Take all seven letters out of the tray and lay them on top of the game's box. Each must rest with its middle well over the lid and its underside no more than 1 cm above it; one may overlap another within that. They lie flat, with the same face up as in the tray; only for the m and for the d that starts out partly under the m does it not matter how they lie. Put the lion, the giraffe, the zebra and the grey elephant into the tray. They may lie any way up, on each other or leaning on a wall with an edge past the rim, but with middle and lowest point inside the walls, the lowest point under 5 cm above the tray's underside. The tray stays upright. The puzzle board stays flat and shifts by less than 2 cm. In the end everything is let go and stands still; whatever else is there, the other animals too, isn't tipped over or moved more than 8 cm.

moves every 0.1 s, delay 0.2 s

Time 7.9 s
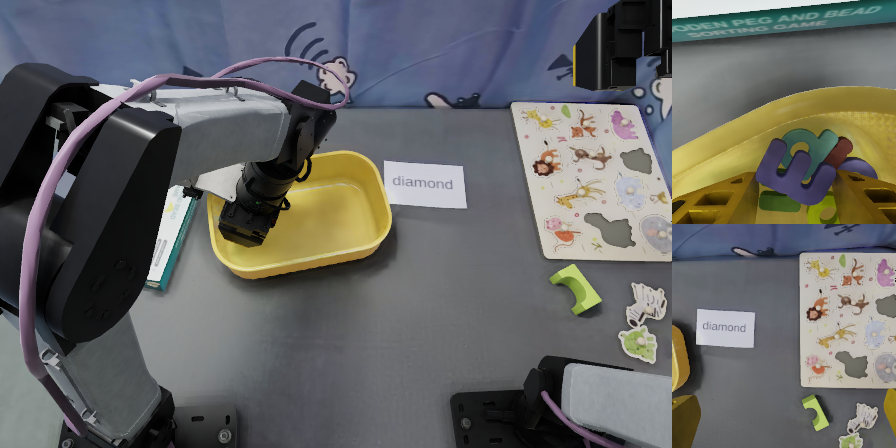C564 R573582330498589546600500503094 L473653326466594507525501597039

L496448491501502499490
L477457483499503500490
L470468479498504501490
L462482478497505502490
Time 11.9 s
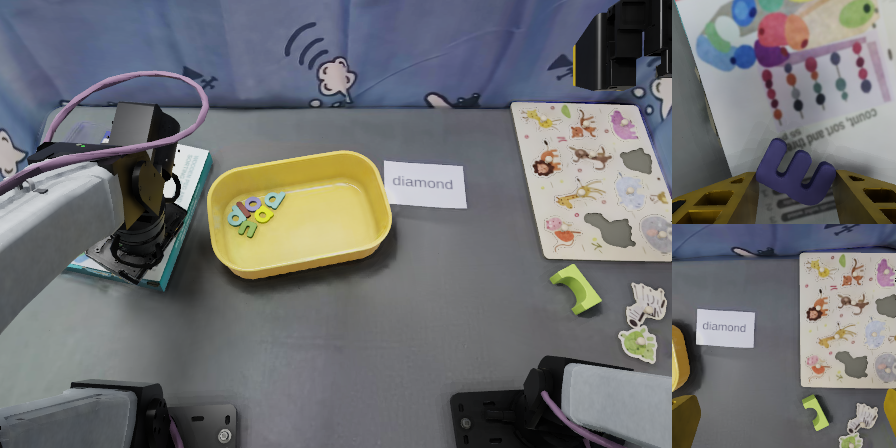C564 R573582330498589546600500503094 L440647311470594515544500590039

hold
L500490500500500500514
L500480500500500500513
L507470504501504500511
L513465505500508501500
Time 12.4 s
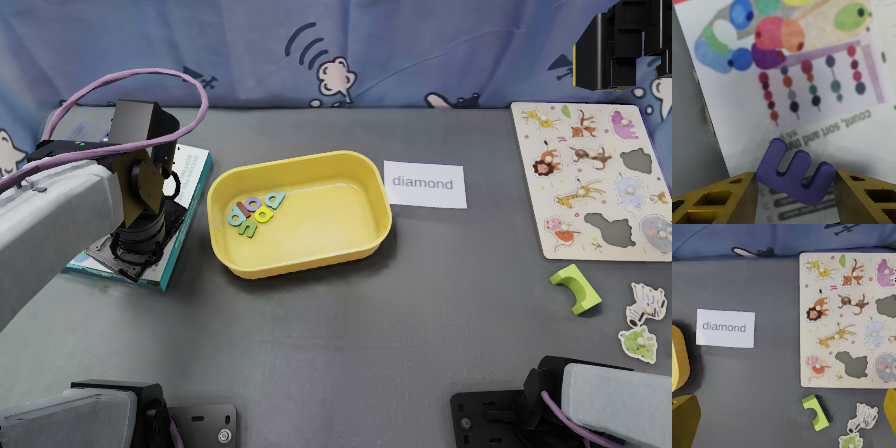C564 R573582330498589546600500503094 L440645313470594516544499590050

L524473508498511502500
L532482511497513503500
L532491511496512504500
L531498512496510505500
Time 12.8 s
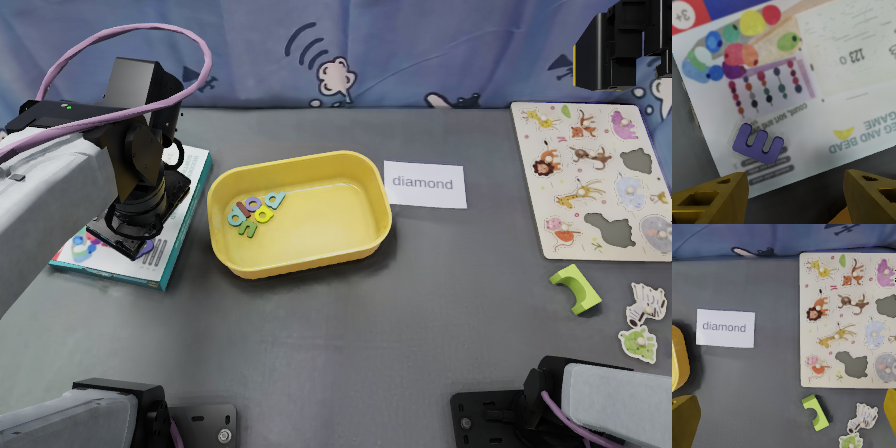C564 R573582330498589546600500503094 L447634319472593524554494584050

L530500515497509505500
L529500517499508505500
L520501512500506504500
L516504510500504504500
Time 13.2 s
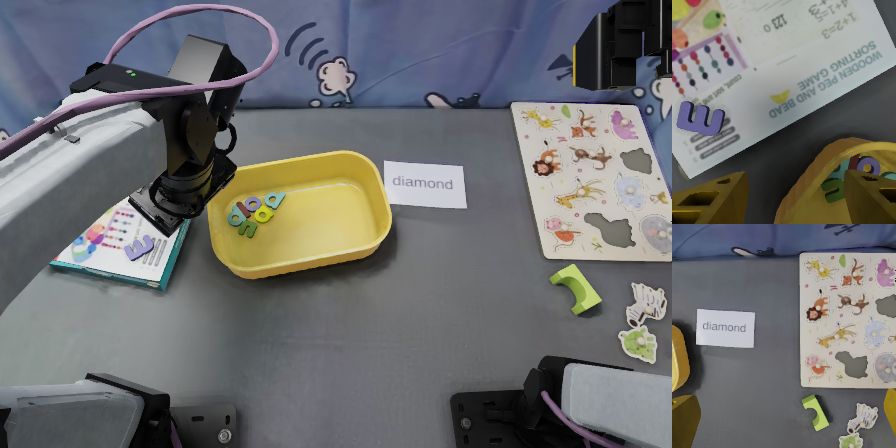C564 R573582330498589546600500503094 L459633325474593526565497576050

L513507509500503504500
L514509511500503503500
L513509509501502503500
L510506509502502503500
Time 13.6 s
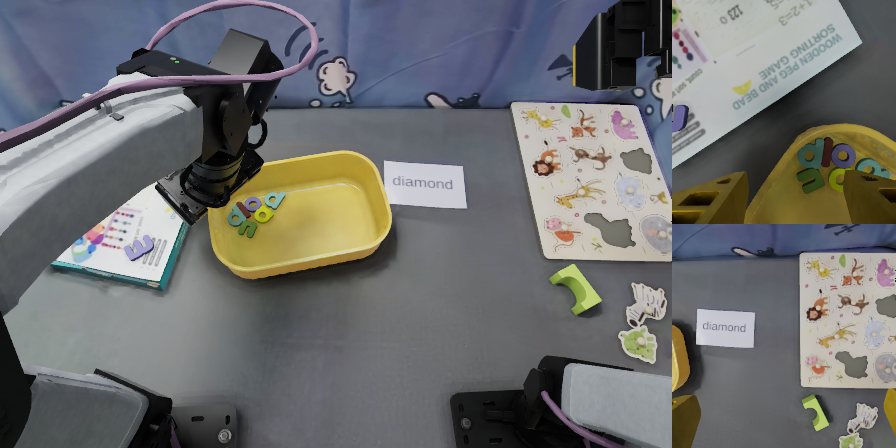C564 R573582330498589546600500503094 L464635327473593526569499572050

L509505508502501503500
L508505508501501502500
L507505507
L507505506501501502500
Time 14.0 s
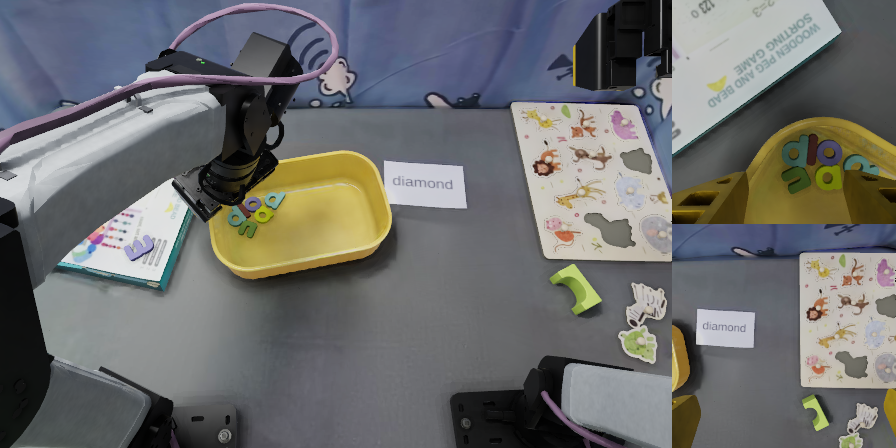C564 R573582330498589546600500503094 L467636329474593527571499571050

L508505506
L506504504
L503503503
L501503501
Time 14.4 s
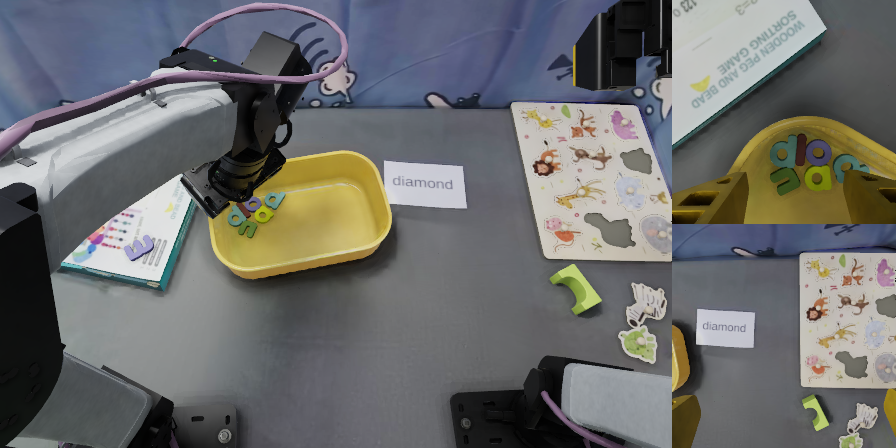C564 R573582330498589546600500503094 L469637331474593528572499570050

L501503501
L500503501
L500502501
L500502500
hold
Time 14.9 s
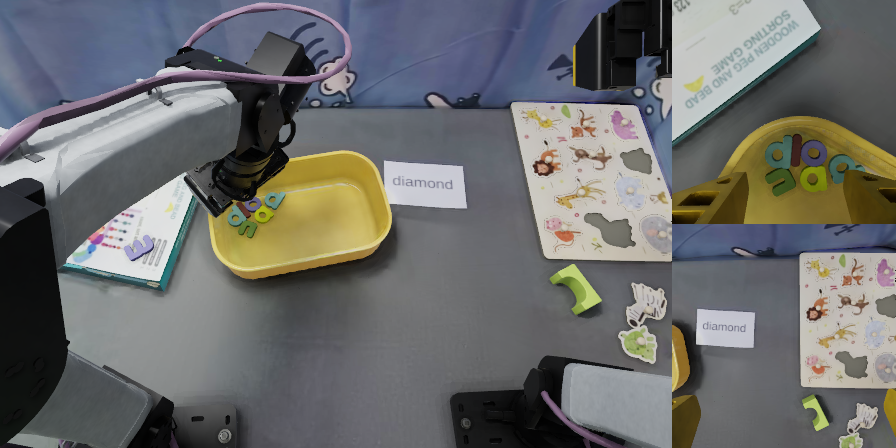C564 R573582330498589546600500503094 L470637331473592528572499570050

hold
hold
hold
L501509500499499499464
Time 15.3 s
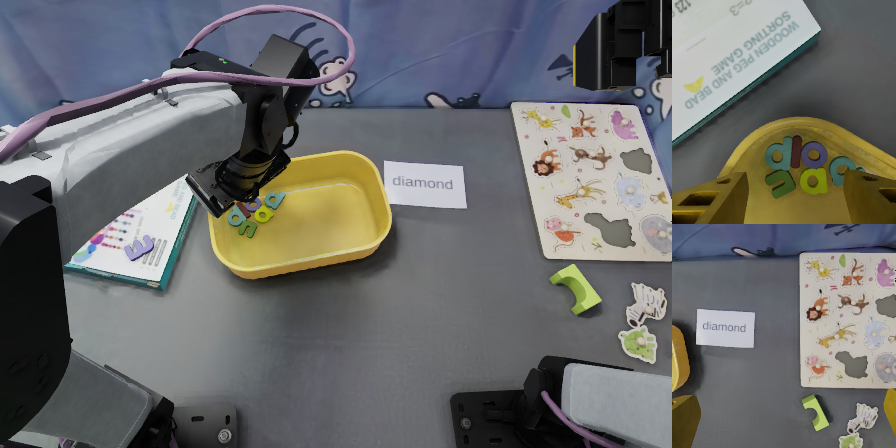C564 R573582330498589546600500503094 L470637331472592528571500570050

L502518500498498498464
L502528499497496497480
L502532497496495496500
L502529495495496496500
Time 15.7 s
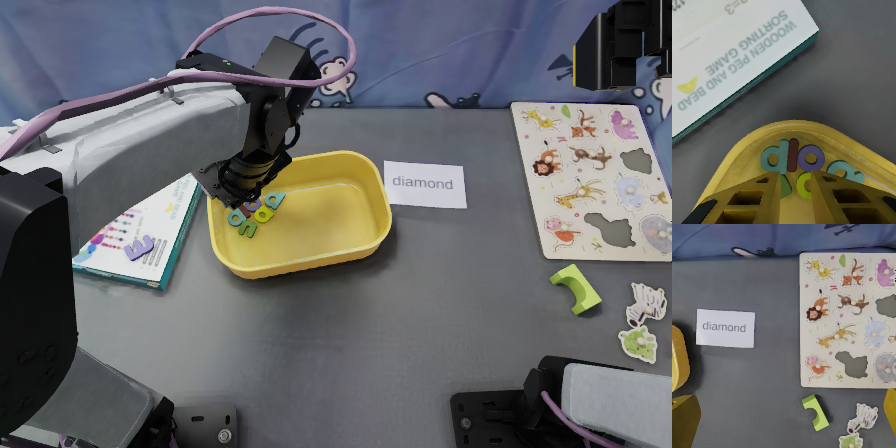C564 R573582330498589546600500503094 L470640333472592528570500571015

L503525495496497496500
L502521496497498496500
L501519495498498496500
L501518495497498496500
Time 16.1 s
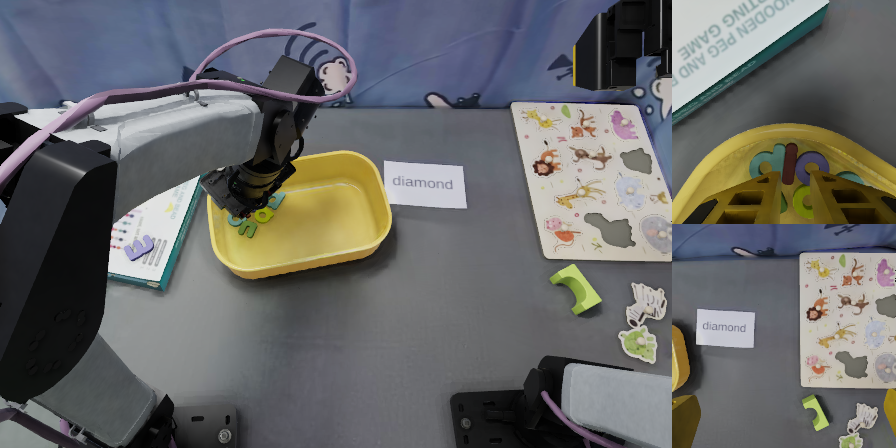C564 R573582330498589546600500503094 L471647333472593525568501573015

L500514495497498497500
L500514495497499497500
L499514494497499498500
L499515493497499498500
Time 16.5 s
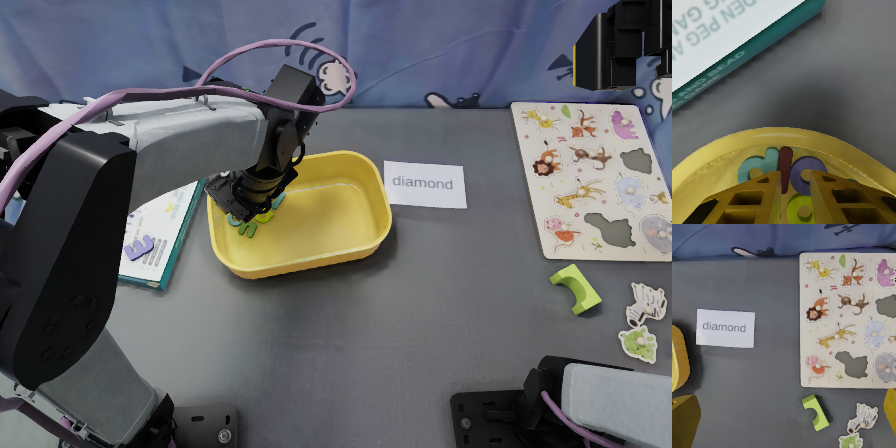C564 R573582330498589546600500503094 L472651333473593525568500574015

L499515493497499498500
L499511493497499498500
L499508494498500498500
L499507494498500498500
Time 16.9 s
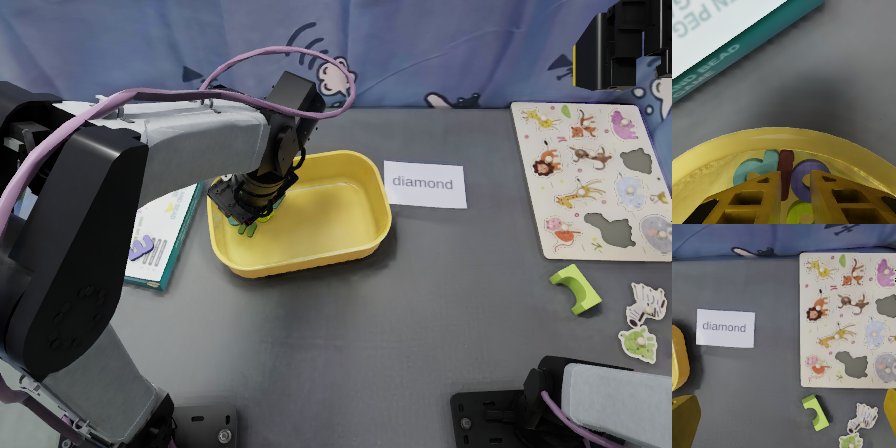C564 R573582330498589546600500503094 L472653333473593525567500574015

L499507493497500498500
L499506493497500498500
L499504494497500498500
L499503496
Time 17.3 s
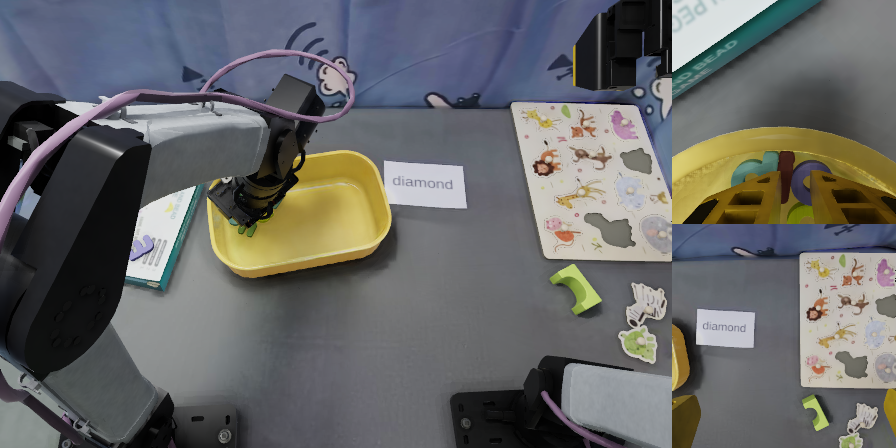C564 R573582330498589546600500503094 L472654333474593525567499574015

L499502497
L499501497
L499501497
L499501497
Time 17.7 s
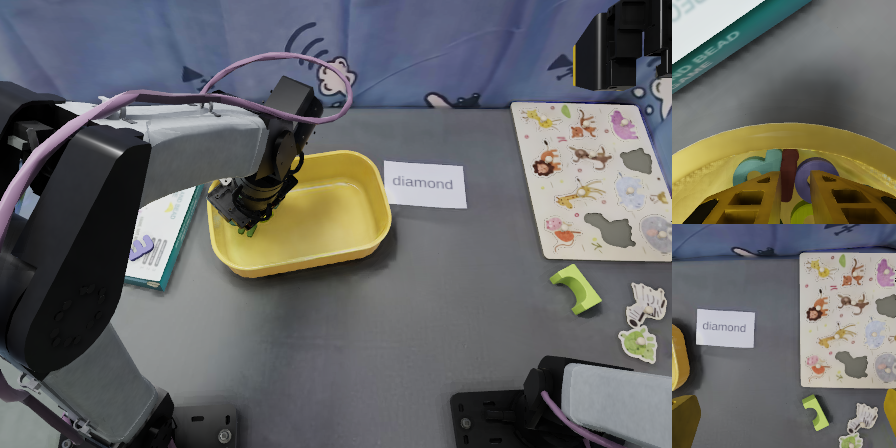C564 R573582330498589546600500503094 L472655332475594524567499574015

L499501497
L499501497
L499501497
L499501497
L499501497
L499501497
L502502495
L504504493
L507504490
L509504488
L511504486
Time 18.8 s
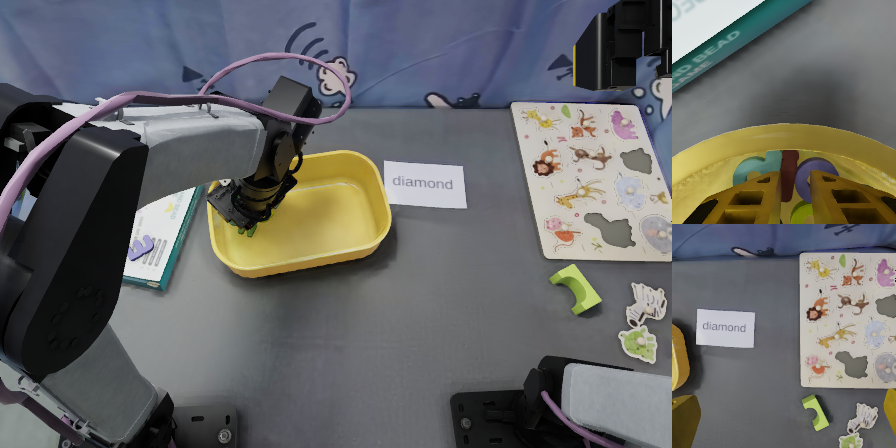C564 R573582330498589546600500503094 L472655332476594525567498574015

L512504485
L514503485
L514504484
L514504484497499499500
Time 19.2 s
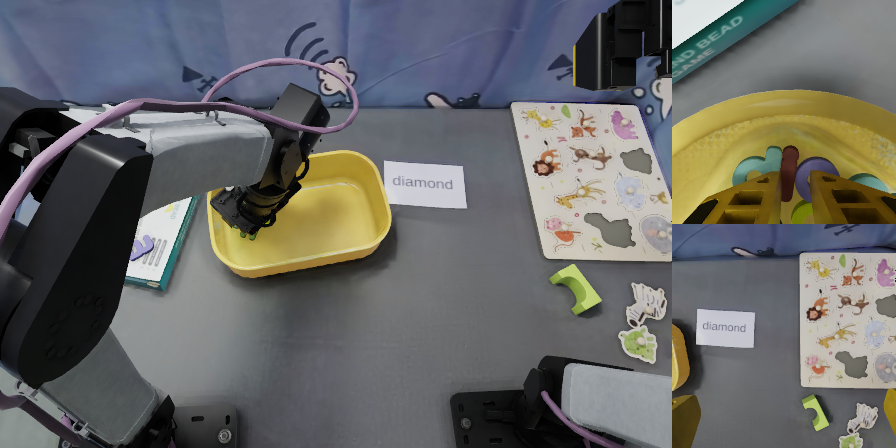C564 R573582330498589546600500503094 L474655330474593526567498574015

L515504484497499499500
L515504484497499499500
L515504484497499499500
L512504486497499498500
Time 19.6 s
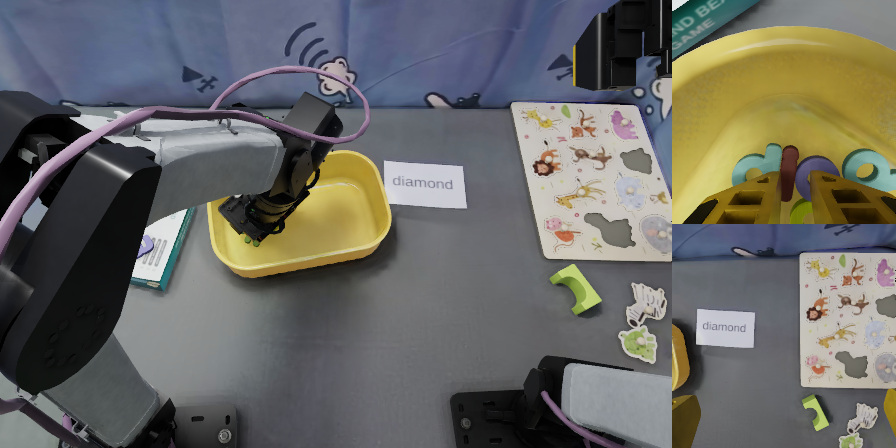C564 R573582330498589546600500503094 L476655328473593526567499574015

L509504489497499498500
L507500491497500498500
L507496491497500498500
L506486492497500498500
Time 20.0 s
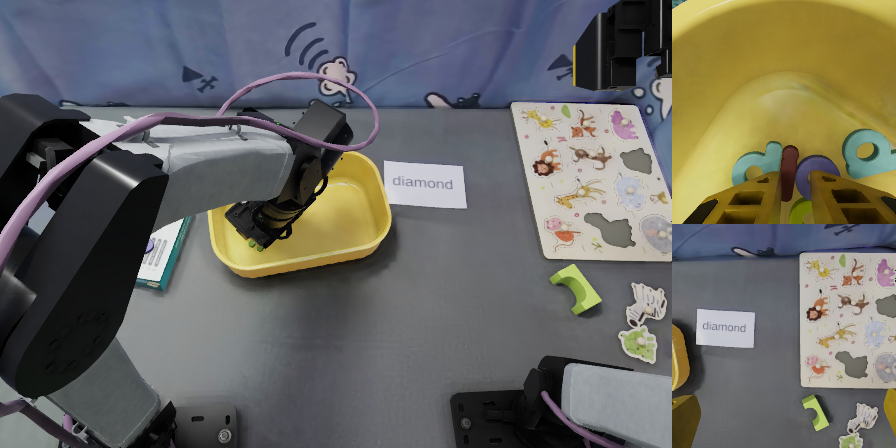C564 R573582330498589546600500503094 L478655327473593526566499575015

L506477493
L505463498
L506449506503500499500
L507455510505500499500
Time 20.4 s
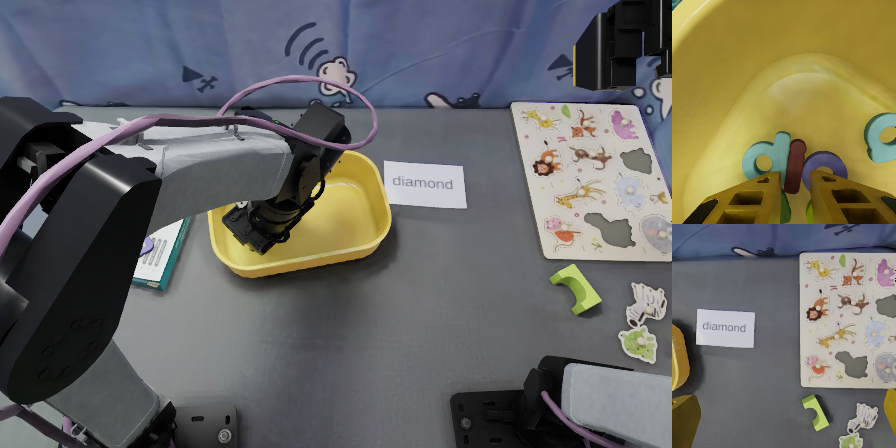C564 R573582330498589546600500503094 L477653322473595518567504575015

L505470507505500499500
L502484503
L503489504
L504489506504500500500
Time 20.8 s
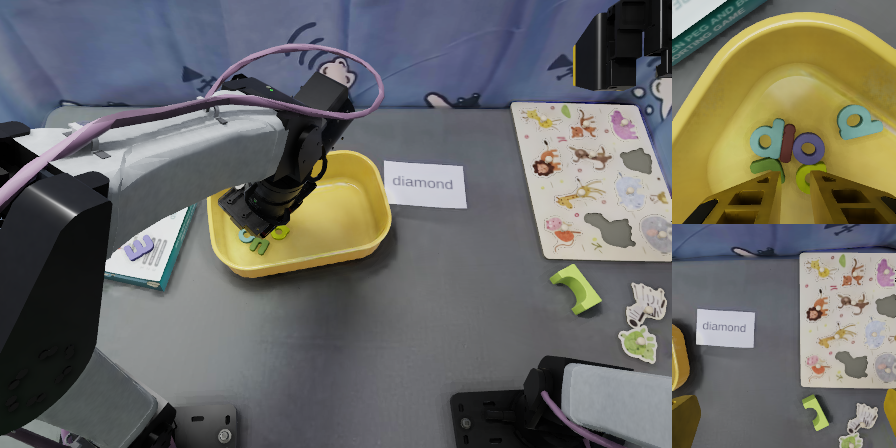C564 R573582330498589546600500503094 L478644323475595519567503575015

L505489507505500500500
L505489508505500499500
L504490508505500499500
L502492507504500500500
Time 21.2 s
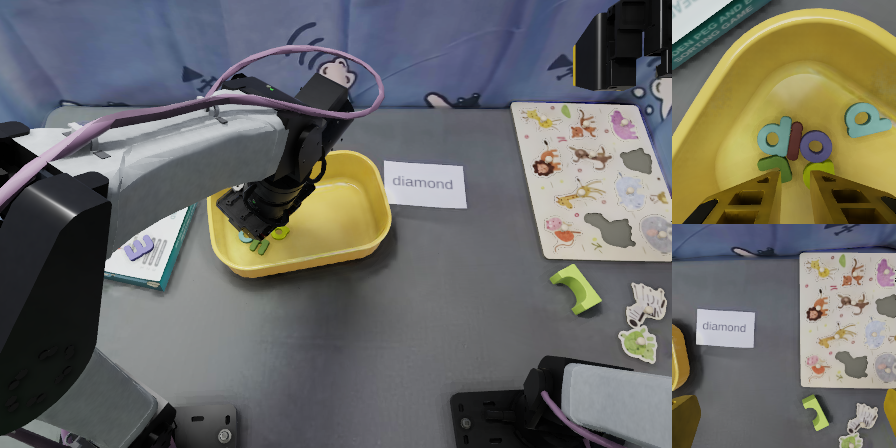C564 R573582330498589546600500503094 L478643323475595519567503574015

L500496505
L500499502
hold
hold
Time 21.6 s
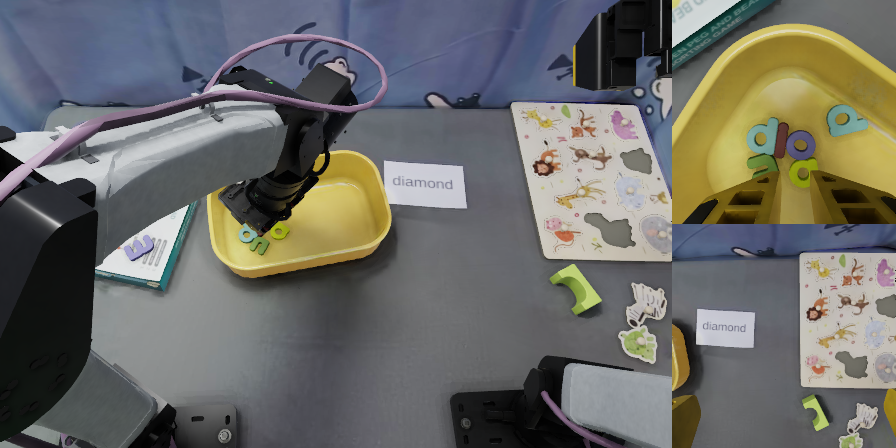C564 R573582330498589546600500503094 L479641325475594523567500574015

hold
hold
L502501508501506501529
L505501516503512503529
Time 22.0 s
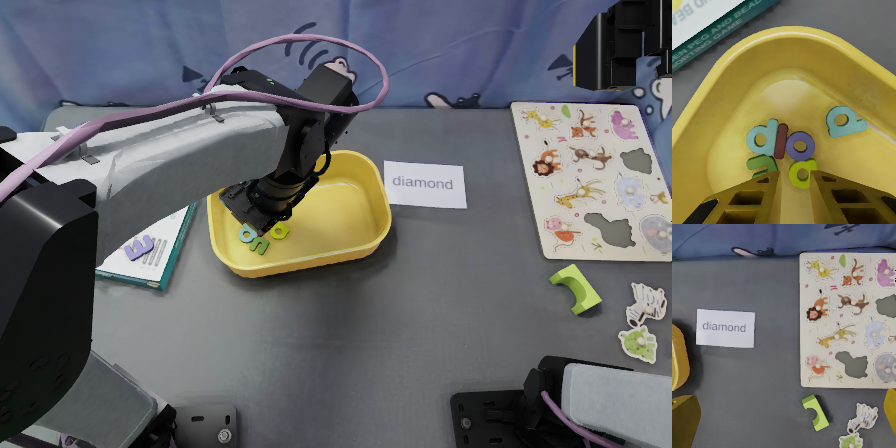C564 R573582330498589546600500503094 L479641325475594523567500574015

L507501524505518504516
L510502529506522505500
L510509530506524505500
L510515529506525505500
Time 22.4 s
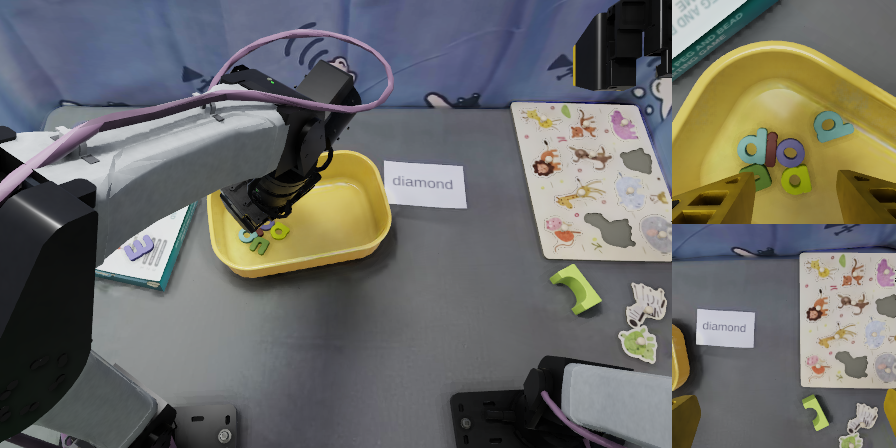C564 R573582330498589546600500503094 L480640329476592529575499566043

L507523522505522505500
L504530514504519505500
L502527509503514504500
L502524508502509502500
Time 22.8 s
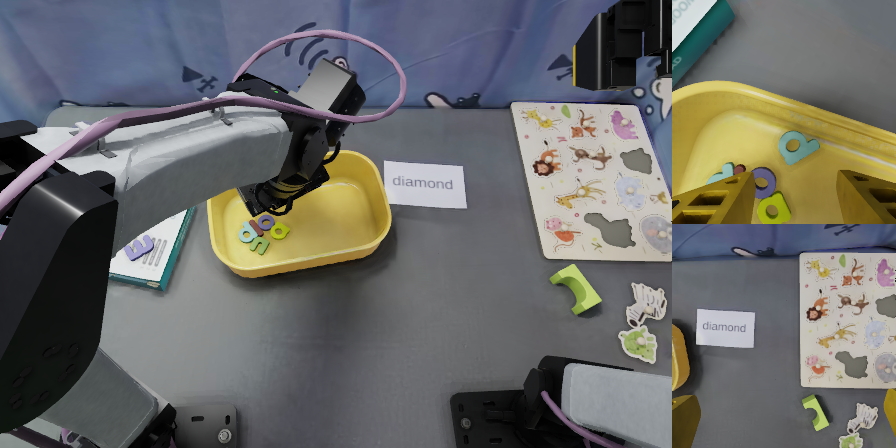C564 R573582330498589546600500503094 L482645334479590539587499549043

L503520508502505501500
L502520506501503500500
L500520503
L499517502
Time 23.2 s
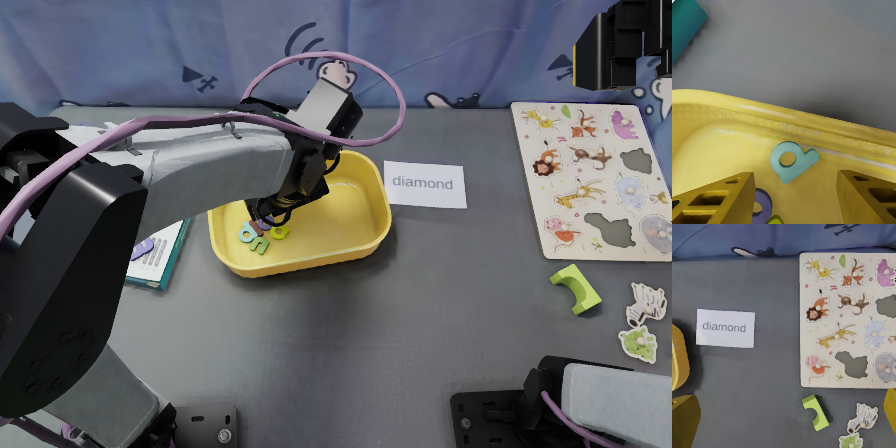C564 R573582330498589546600500503094 L483649336480589541590500544043

L500516501
L499517501
L498519500
L498518500
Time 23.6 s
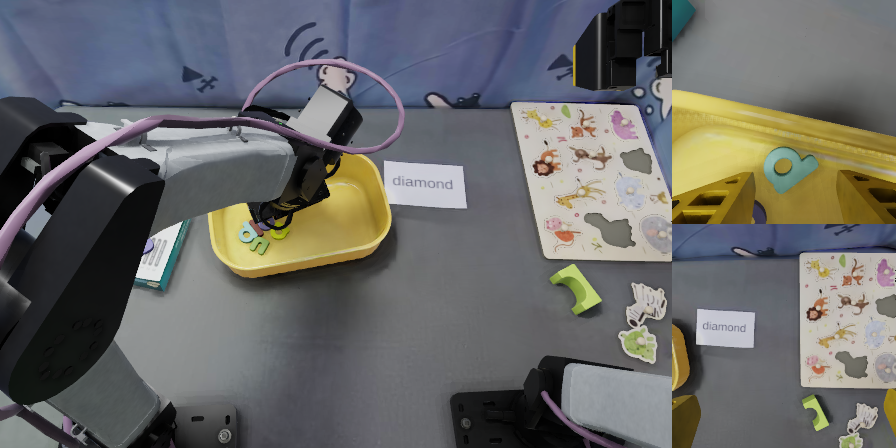C564 R573582330498589546600500503094 L483652336480589542590499544043

L498515500
L499511500
L499510500
L498510499
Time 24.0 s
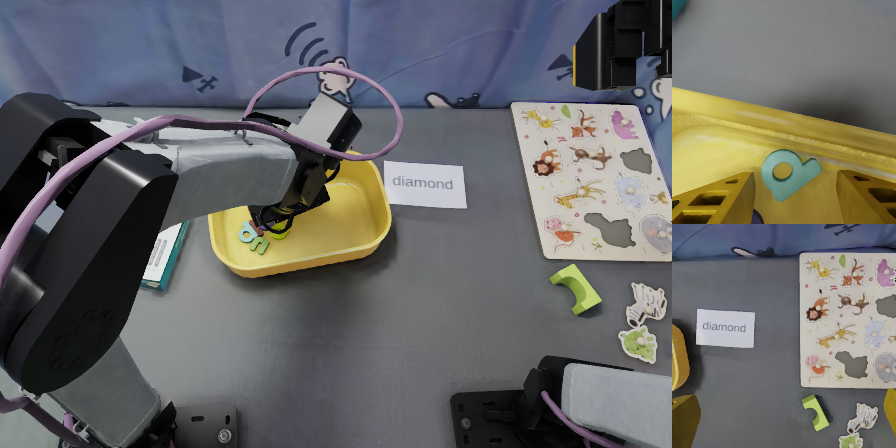C564 R573582330498589546600500503094 L483654336481589542590499544043

L498510499
L498508499
L499505500
L499502501
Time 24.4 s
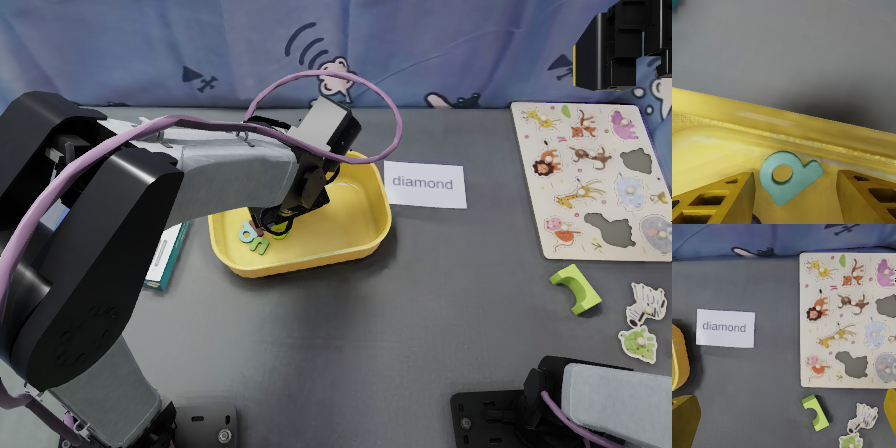C564 R573582330498589546600500503094 L483656336480589541590500543043

hold
hold
L499501499
L499501498
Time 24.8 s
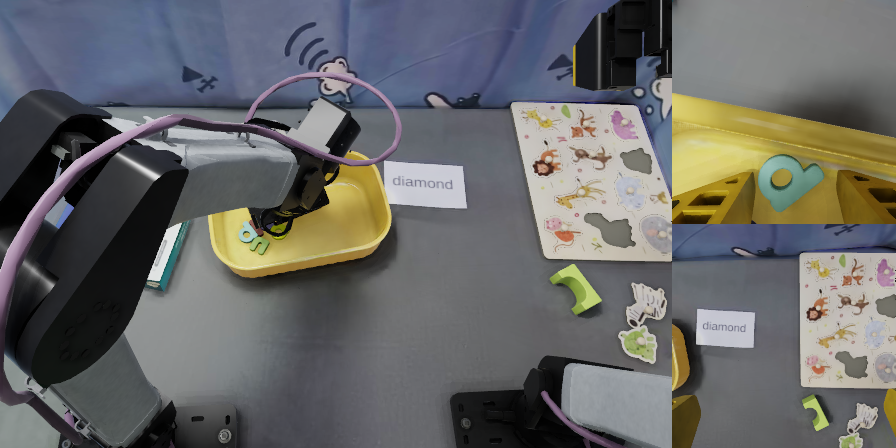C564 R573582330498589546600500503094 L483656337480589542591500542043

L500501498
L500501498
L500501498
L500501498
L500501498
L500501498500500500471
L500501498500500500471
L499501498499500501484
L500501498499500501484
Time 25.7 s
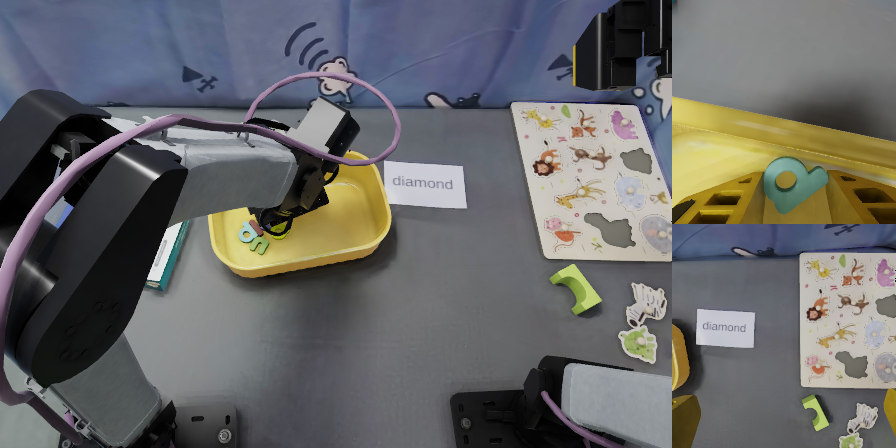C564 R573582330498589546600500503094 L483656337481588542591500542031

L500501498499501501484
L500495499
L500490499
L501479495
L502468491
L503451492
L506437497504500498490
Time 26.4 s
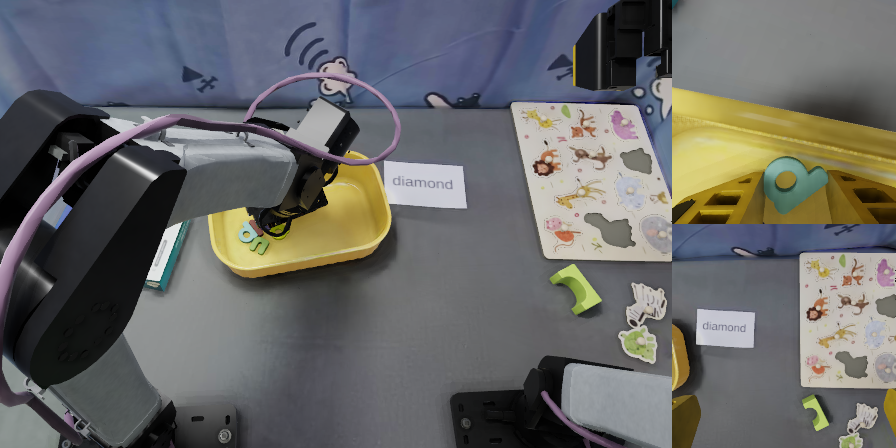C564 R573582330498589546600500503094 L482656335479589540591502542031

L495440499505501497490
L480452495504502498490
L470466491502503499490
L462480490500503500490
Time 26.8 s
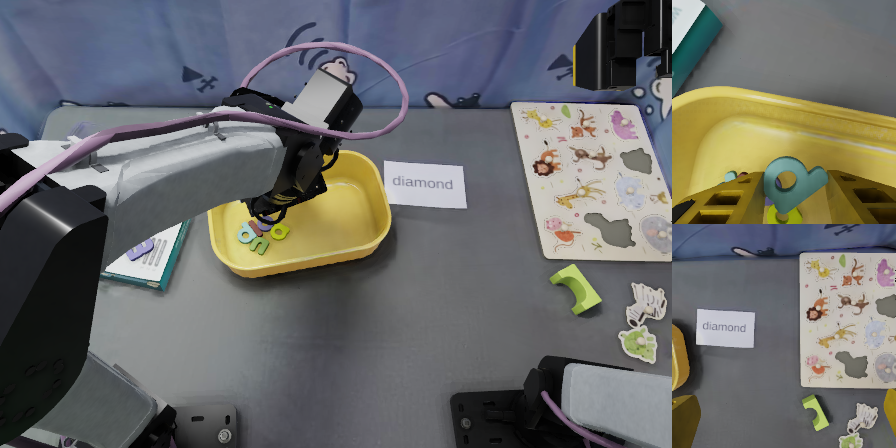C564 R573582330498589546600500503094 L481640333481589542591500541031

L460489491500505500490
L460493492501506500490
L474492497503506499490
L477490502505507498490
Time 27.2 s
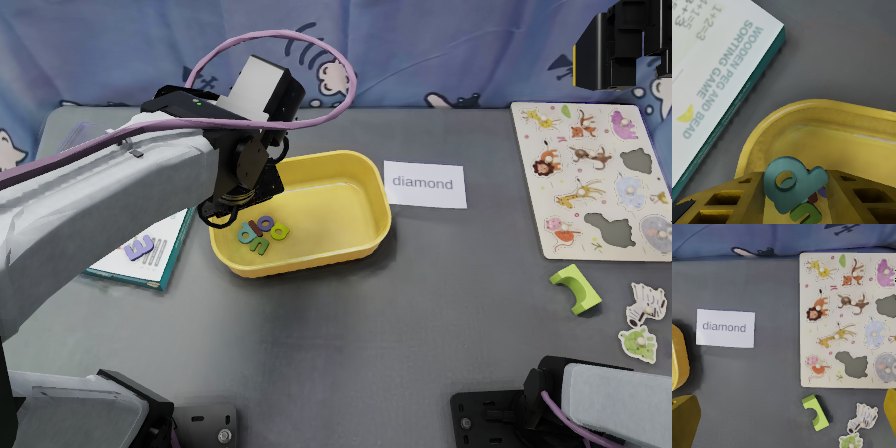C564 R573582330498589546600500503094 L465638328479590538591503542031

L475490505506507498490
L465491503507506498490
L463493503507507499490
L469494505508508499490
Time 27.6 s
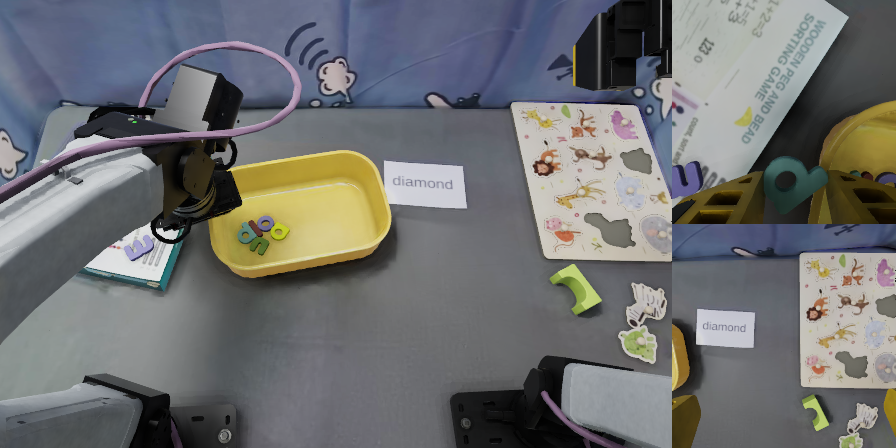C564 R573582330498589546600500503094 L454639324480591536591504541031

L476494508508509499490
L486499511508509499490
L494501513508508499490
L498502515509507500490
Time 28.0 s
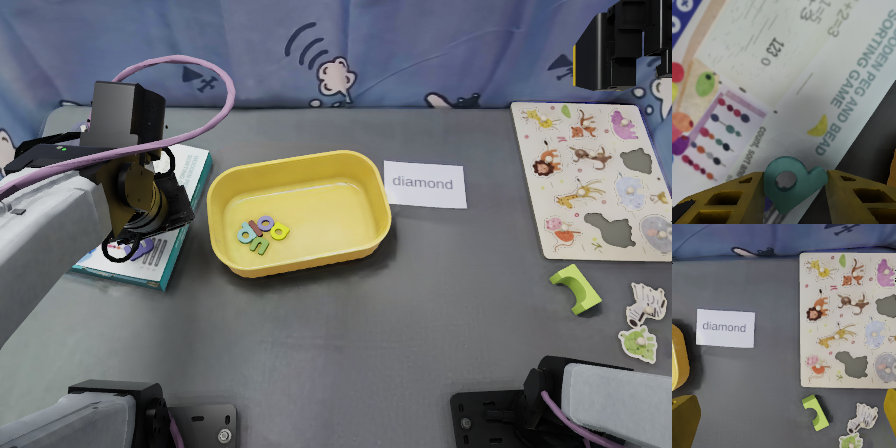C564 R573582330498589546600500503094 L443642321482592536592503538031

L499500516509505500490
L498497516509503500490
L499496516508502500490
L499496516508502500490
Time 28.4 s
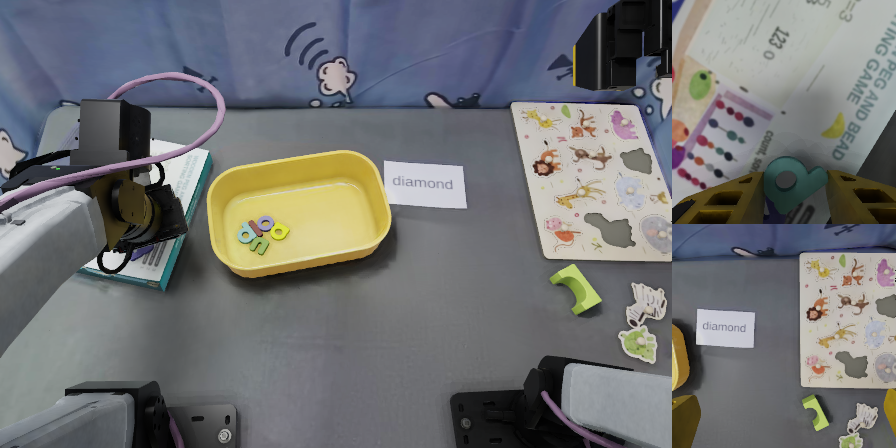C564 R573582330498589546600500503094 L443646321485592537594502534031

L500498515508502500490
L499499514508501500490
L499497514508501500490
L499494515507501500490
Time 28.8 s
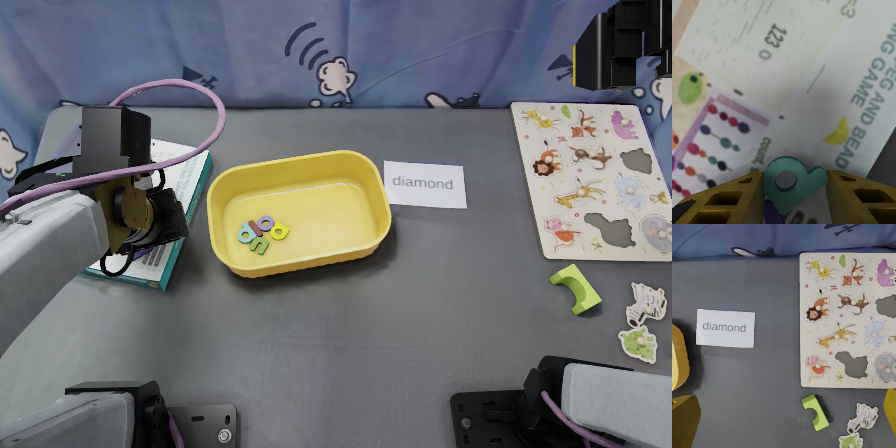C564 R573582330498589546600500503094 L443649321485591538594502533031

L499493515507501500490
L499493514507501500490
L499493514507500500490
L500493514507500500490
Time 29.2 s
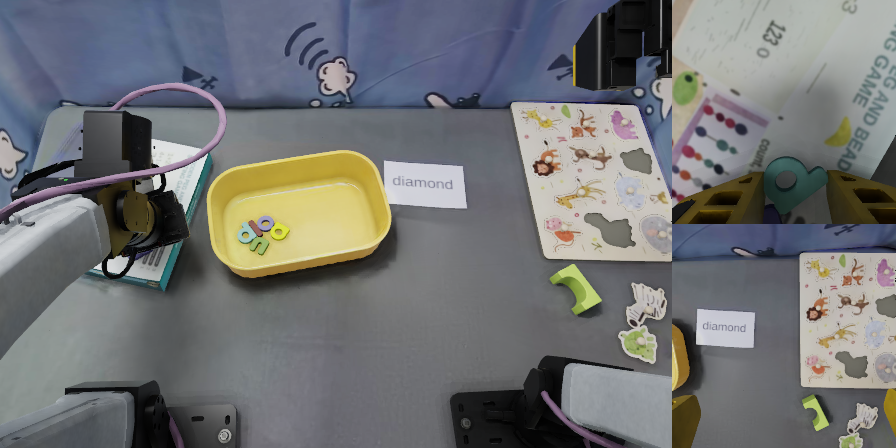C564 R573582330498589546600500503094 L443649321485591538594502533031

L500493512506500500490
L500495509504500500490
L500496504
L500497502
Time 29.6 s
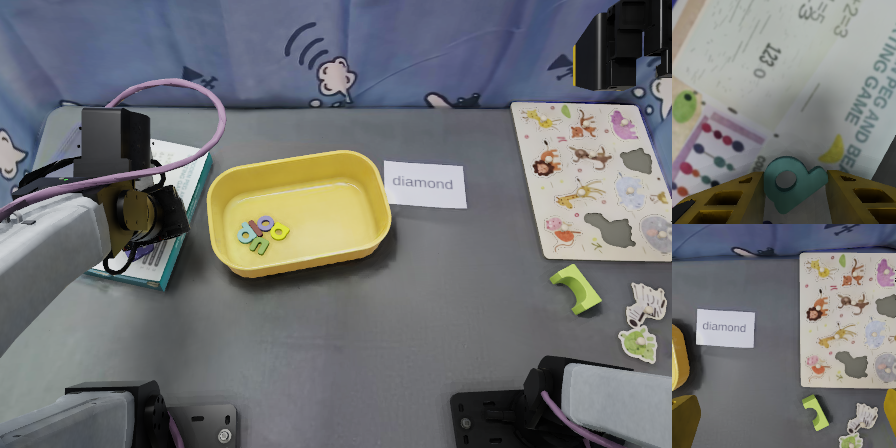C564 R573582330498589546600500503094 L443648324485589543595500533031

L500498500
L500498500
L500498500
L500498500
L500498500
L500498500
hold
L500498500
L500498501
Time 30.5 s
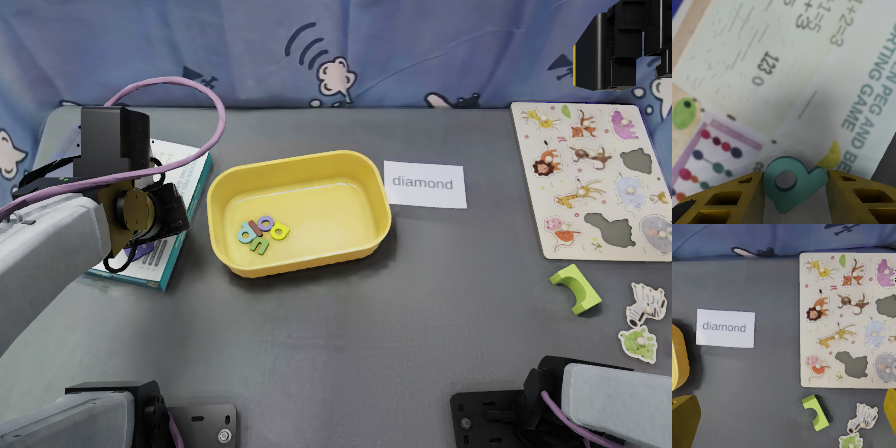C564 R573582330498589546600500503094 L443648325485589543595500533031

L500498501
hold
hold
hold
